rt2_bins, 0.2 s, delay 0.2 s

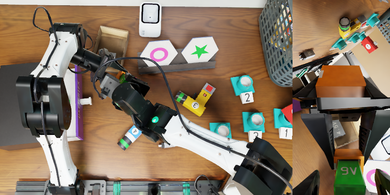R 325 91 180, 76 34 -55, 64 -51 57, 58. L 361 102 156, -19 -84 -51, 63 -50 59, 38. Camera 26 34 900, 33 -2 -94, 0 -100 2

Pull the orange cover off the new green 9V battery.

0 128 128 128 128 128 126 216 128 128 128 128 127 127 255
